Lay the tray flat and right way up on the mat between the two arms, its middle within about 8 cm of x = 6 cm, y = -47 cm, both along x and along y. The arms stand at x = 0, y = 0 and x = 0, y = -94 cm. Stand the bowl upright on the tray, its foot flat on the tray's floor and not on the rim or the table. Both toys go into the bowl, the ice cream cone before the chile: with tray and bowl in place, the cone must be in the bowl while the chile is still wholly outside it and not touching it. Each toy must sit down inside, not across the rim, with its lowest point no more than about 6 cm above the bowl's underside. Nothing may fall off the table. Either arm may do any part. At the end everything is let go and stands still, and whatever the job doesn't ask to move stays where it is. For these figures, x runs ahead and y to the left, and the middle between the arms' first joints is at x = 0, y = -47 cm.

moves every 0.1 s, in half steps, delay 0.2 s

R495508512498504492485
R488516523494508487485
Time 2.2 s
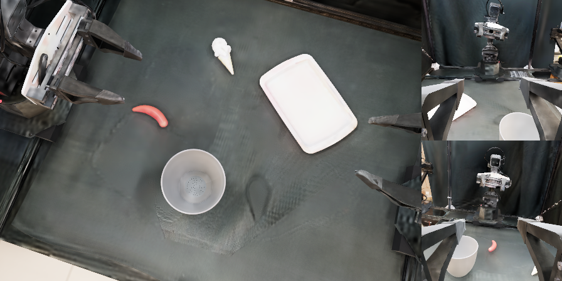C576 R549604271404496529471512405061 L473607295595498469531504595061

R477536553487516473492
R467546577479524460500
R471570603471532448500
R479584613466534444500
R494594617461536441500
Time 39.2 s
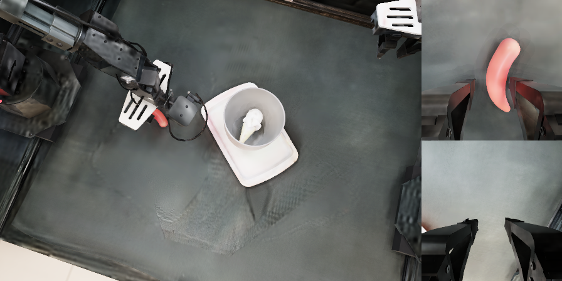C576 R587647326499600500400499503030 L467685310501600500546500589028

L492506494501502502482
L492506494499500503482
L494504494
L494504494
L494504494
L494504494
L494504494
L492506494
L494504494
L496504493
L494504494
L494504494
L494490494
L494474494
L508442493
L529412491
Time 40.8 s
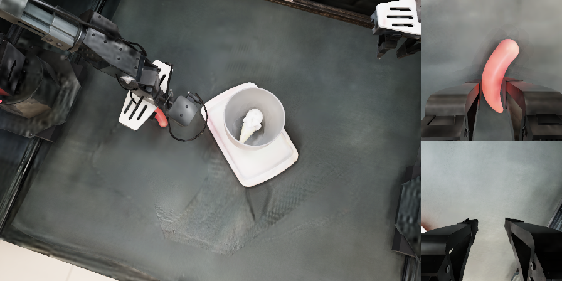C576 R587647326499600500400499503030 L466685310500600500546500589019

L569390485
L596380479501504497490
L619382473
L627392471
L633398469
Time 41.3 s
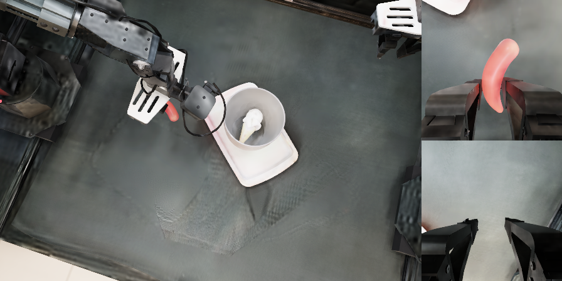C576 R587647326499600500400499503030 L477666308499600500546501589019

L635398469
L639406467499504496490
L645412467
L623472472
L599530474
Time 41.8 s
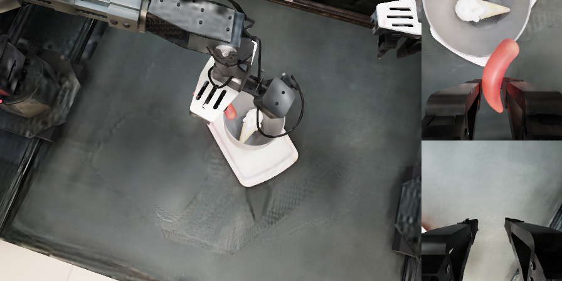C576 R587647326499600500400499503030 L506647302498600500547501588019

L560548483
L530536489
L514510491498502494490
L506494494
L503488495
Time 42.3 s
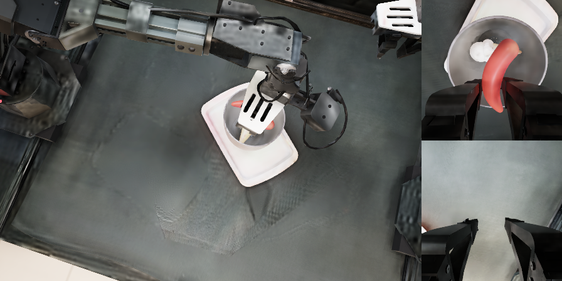C576 R587647326499600500400499503030 L522654300498600500548501588019

L503488495
L503488495
L502486493
L502486493
L503486495
L503488497
L503488501
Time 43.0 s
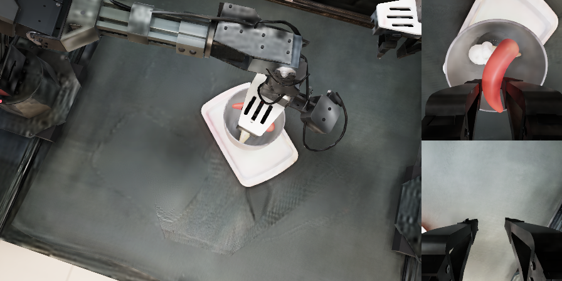C576 R587647326499600500400499503030 L522655299498600500548501588019

L502488499
L502490499
L502490499
L501494502
hold
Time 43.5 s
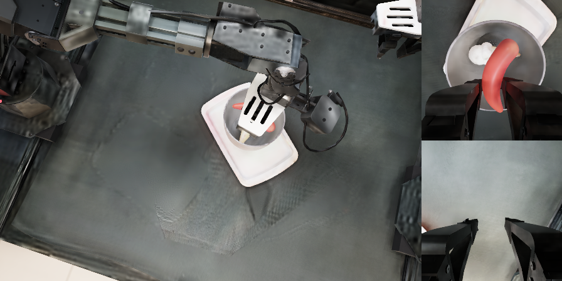C576 R587647326499600500400499503030 L522654299499600500549501587019

hold
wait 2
L501518502
L500534500
L497566503
L496590501
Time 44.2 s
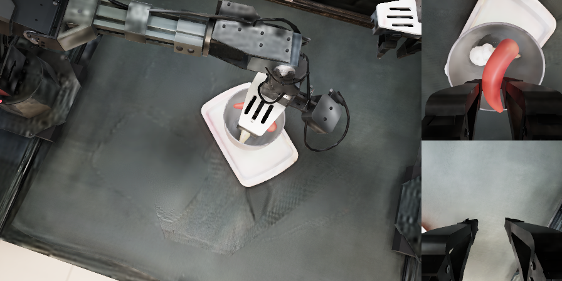C576 R587647326499600500400499503030 L523654299500600499549500587019

L496592501
L492590502
L490576503502500506490
L491562505502500506490
L490546503502500508490
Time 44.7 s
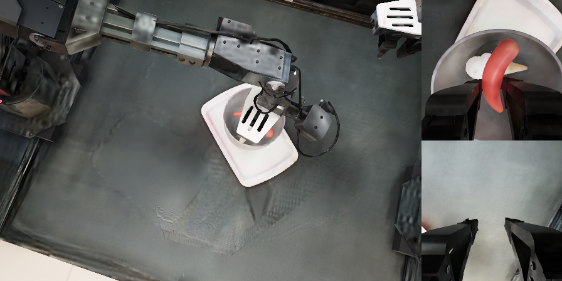C576 R587647326499600500400499503030 L523666298502600499548500587019

L489538504502500508490
L490530501502500508490
L490528503502500506490
L490528503502500506490
L492526500502500506490
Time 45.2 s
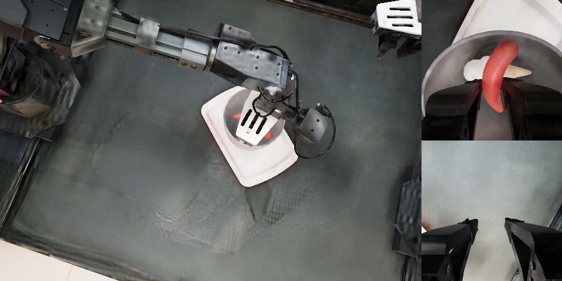C576 R587647326499600500400499503030 L523669299502600499549499587019

L492522500
L494512500
L496506499
L497504499
hold
